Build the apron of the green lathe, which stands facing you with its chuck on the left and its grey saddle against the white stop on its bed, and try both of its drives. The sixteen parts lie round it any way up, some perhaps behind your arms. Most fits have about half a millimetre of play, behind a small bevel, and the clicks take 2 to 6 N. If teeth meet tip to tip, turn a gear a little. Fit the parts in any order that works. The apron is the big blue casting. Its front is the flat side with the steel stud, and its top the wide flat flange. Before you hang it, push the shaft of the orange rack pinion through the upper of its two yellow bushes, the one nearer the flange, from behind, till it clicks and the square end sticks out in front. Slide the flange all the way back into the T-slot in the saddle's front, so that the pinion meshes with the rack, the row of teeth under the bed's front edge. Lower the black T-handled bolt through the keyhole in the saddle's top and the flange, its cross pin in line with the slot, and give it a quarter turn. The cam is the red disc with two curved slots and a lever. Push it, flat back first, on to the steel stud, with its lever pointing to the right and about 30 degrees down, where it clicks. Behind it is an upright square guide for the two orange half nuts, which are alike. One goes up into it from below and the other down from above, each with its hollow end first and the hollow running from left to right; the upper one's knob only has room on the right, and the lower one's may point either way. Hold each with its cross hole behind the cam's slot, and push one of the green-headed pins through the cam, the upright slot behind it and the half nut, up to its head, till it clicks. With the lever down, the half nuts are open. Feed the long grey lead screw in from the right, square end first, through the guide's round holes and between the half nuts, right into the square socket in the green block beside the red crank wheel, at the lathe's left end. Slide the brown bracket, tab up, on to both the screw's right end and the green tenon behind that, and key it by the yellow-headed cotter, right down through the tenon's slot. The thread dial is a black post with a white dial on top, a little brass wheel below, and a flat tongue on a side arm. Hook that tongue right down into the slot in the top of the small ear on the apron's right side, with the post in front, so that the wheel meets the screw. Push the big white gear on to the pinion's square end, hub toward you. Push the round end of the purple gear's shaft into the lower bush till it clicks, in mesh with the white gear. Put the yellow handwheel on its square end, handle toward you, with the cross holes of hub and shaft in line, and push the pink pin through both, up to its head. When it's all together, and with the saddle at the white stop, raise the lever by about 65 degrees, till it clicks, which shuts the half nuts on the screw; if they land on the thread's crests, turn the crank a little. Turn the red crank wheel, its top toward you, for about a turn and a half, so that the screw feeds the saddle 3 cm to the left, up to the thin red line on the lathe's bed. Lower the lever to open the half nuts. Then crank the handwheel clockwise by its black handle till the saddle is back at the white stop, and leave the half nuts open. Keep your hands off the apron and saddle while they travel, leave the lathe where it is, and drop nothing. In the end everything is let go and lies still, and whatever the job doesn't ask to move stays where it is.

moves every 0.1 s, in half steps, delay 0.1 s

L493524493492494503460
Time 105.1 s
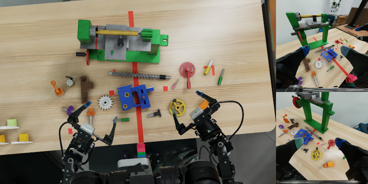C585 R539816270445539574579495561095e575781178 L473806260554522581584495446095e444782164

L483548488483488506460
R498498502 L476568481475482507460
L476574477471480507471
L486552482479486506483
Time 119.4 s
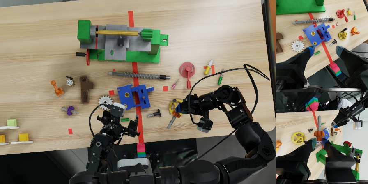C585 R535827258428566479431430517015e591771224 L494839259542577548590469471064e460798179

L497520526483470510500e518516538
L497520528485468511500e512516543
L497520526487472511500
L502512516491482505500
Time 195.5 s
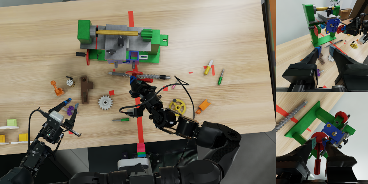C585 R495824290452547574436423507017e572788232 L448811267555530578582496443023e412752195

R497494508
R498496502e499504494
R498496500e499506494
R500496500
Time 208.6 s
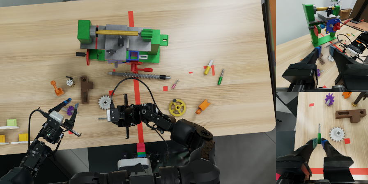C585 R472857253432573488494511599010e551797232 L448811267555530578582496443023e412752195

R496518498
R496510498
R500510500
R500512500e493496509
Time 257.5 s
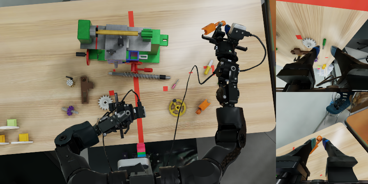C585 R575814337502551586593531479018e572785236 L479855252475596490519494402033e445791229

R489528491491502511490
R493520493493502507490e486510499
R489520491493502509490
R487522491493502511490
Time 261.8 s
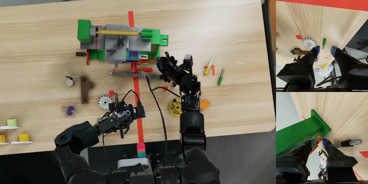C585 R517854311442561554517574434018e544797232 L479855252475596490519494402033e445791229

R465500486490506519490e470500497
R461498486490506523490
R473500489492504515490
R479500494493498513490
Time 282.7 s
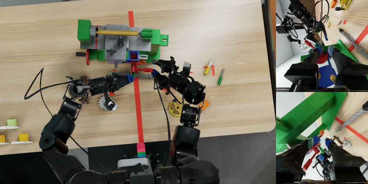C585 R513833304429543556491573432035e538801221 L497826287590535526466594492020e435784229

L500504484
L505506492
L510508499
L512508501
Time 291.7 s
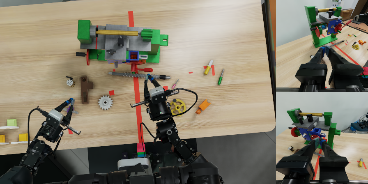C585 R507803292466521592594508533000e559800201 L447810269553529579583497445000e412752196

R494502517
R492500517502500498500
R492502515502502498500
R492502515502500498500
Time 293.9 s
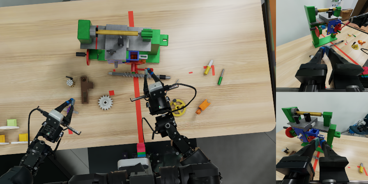C585 R507806297466518592594505533000e558800204 L447810268554529579583496445000e412752196

R514516499
R514516499
R512518499
R512516497
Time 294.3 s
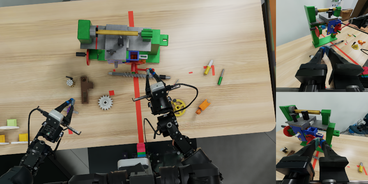C585 R509808297467518593594505533000e558800203 L447810268554529579583496445000e412752196

R512516497
R512518499
R512518499
R512518499
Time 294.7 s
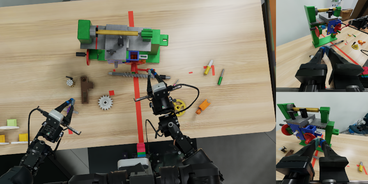C585 R510810297467518593594505533000e559800203 L447810268554529579583496445000e412752196

R510518497
R510516497
R508518497
R510520499
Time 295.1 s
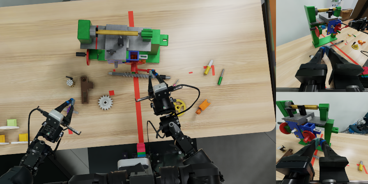C585 R511812296467518593594505533000e559800202 L447810268554529579583496445000e412752196

R508518499
R508518499
R506518499
R506518499
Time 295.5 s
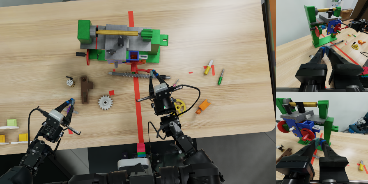C585 R512815297467518593594504533000e559800202 L447810268554529579583496445000e412752196

R504516498
R504518500
R504514500
R502514500
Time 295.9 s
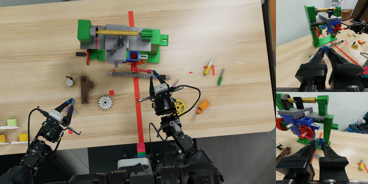C585 R512818296467519592594504533000e559800202 L447810268554529579583496445000e412752196

R500514500500500502500
R500516500
R500516500
R500514500
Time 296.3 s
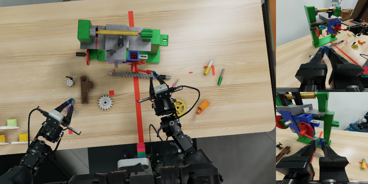C585 R512820296467519592594505533000e558800202 L447810268554529579583496445000e412752196

R498514500
R498514500
R496514500
R498514500
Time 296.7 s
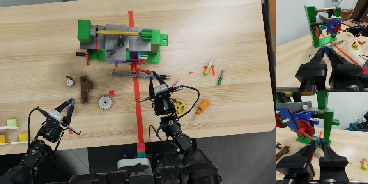C585 R512822296467519593594505533000e558800203 L447810268554529579583496445000e412752196

R498510498
hold
hold
hold
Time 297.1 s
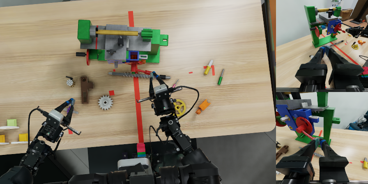C585 R512824296467519593594505533000e558800202 L447810268554529579583496445000e412752196

R514490481
R530480465498502500500
R553498471490510499528
R570518487486514501528
R571526495486514501520
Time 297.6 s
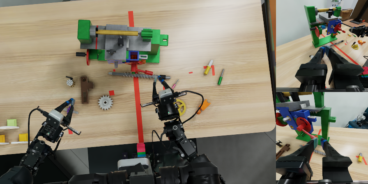C585 R520824292471524593596508528024e561798198 L447810268554529579583496445000e412752196

R570528499486514499500
R570532501484516498500
R574534504482516498500
R548522501488510499500
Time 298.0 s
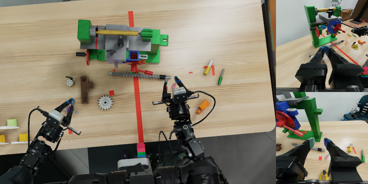C585 R531828292479532592598511518027e564797196 L447810268554529579583496445000e412752196

R550522501490510499500
R560530502486512501500
R578538502482516498500
R550522501488510497500
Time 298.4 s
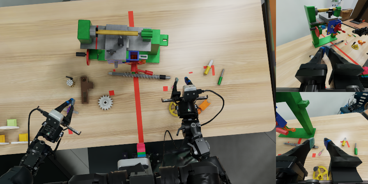C585 R543835293487542590599514507027e566796196 L447810268554529579583496445000e412752196

R548520503490510499500
R560526504486514501500
R578534506482516498500
R578530508484516498500
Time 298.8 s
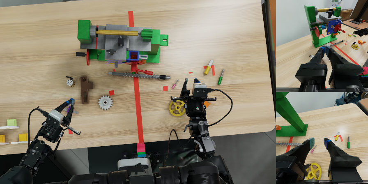C585 R552840293493549587599515499027e567795197 L447810268554529579583496445000e412752196

R578530506484516498500
R578532504484516498500
R552518503490510499500
R550518505490510499500
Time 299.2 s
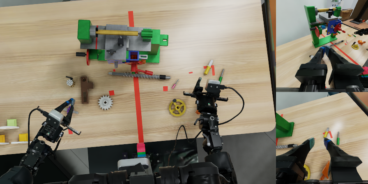C585 R565846294502558581598515487027e569795200 L447810268554529579583496445000e412752196

R556524506488512501500
R566524505486514499500
R554518504488510497500
R542514504492508499500
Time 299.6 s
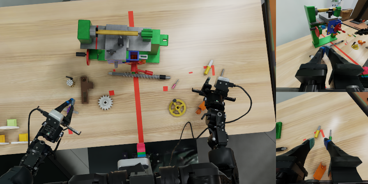C585 R576852295508566575597514478027e570795204 L447810268554529579583496445000e412752196

R536512502494508499500
R532508501494506499500
R526506501494504499500
R524504502496504498500
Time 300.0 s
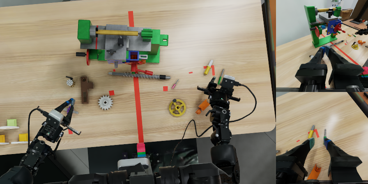C585 R580854295510568572596514474027e571795206 L447810268554529579583496445000e412752196

R522504502496504498500
R522504502496504500500
R522502502
R520502502498504498500
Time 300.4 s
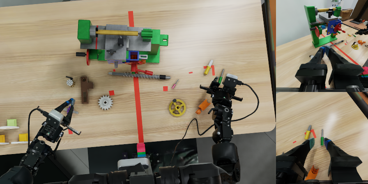C585 R583855295511570570595513472027e571795208 L447810268554529579583496445000e412752196

R514500501e496502504
R508498503
R504498500
hold
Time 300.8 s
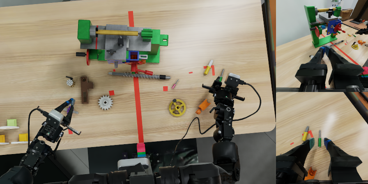C585 R585855295513570570595512470027e571795209 L447810268554529579583496445000e412752196

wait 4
R503510514
R504520524500502500500
R503522528502504500500
R500514516
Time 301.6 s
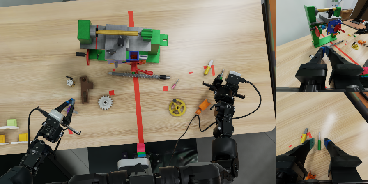C585 R586858299514570570594512469027e569796213 L447810268554529579583496445000e412752196

R501512512
R503512512
R501514514
R501512510
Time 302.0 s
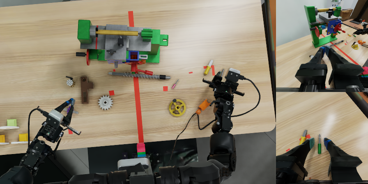C585 R587860301515570570594512468027e568796217 L447810268554529579583496445000e412752196

R501510510
R501510510
R501510512
R499508506500500500473
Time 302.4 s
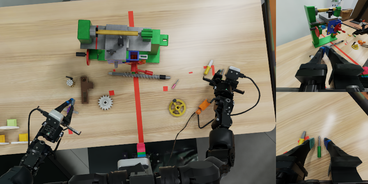C585 R587862303515570570594512468027e567796220 L447810268554529579583496445000e412752196

R500504502498500500473
R500502500498500500485
hold
hold
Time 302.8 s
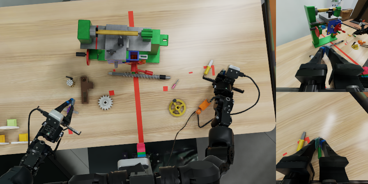C585 R587862304514570570594512468000e566796222 L447810268554529579583496445000e412752196

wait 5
R500500500500500500528
R500500500500500500528
R500500500500500500520
hold
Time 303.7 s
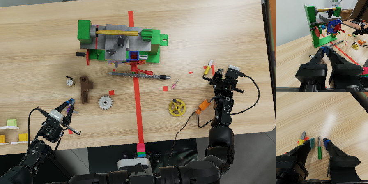C585 R587862304514570570594512468025e566796222 L447810268554529579583496445000e412752196

hold
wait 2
R498486484
R497470468
R496460461
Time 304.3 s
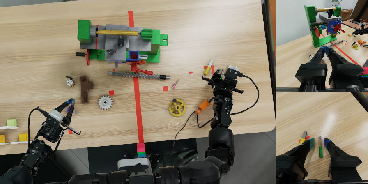C585 R585860301514571569594513469027e567796218 L447810268554529579583496445000e412752196

R498456464
R494472479
R501486494
R504496498
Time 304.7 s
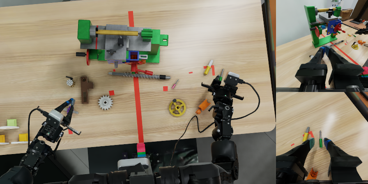C585 R584856296514571570594512469027e570796210 L447810268554529579583496445000e412752196

R504496500
R506496501
R506496501
R504496500
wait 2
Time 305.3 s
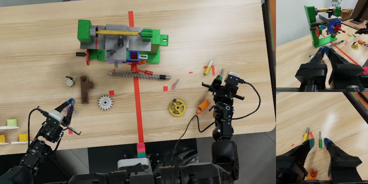C585 R585855296514570570594512469027e570795210 L447810268554529579583496445000e412752196

hold
R500498504492500503488
R499496506481496506488
R501492512475492507492
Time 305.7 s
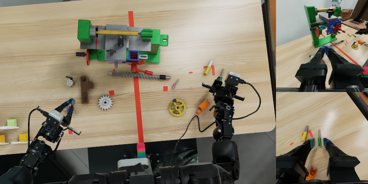C585 R585856295512576564594512468016e571795211 L447810268554529579583496445000e412752196

R502488516471492509500
R501492512473492507500
R503494510477494506500
R501500506485496505500
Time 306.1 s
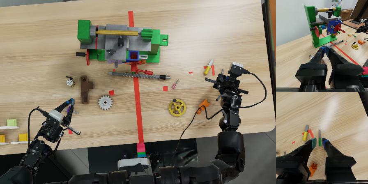C585 R585855297505586551595512470015e574792217 L447810268554529579583496445000e412752196

R502500504
hold
hold
hold
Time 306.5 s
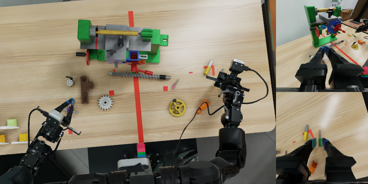C585 R586855298504588547595512470015e574792221 L447810268554529579583496445000e412752196

R499516508
R500526516
R498528520
R495520512
R495516510
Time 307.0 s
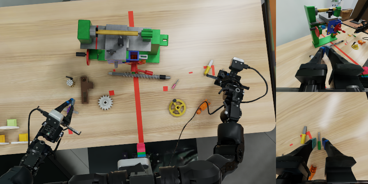C585 R587858300504588547595512470015e572791224 L447810268554529579583496445000e412752196

R497516510
R493518511
R495514508
R493514507
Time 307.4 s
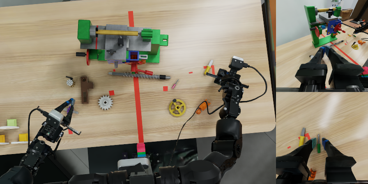C585 R587861302504588547595512470015e570791228 L447810268554529579583496445000e412752196

R495514508
R493514509
R495508506500498500485
R494504503500498500485
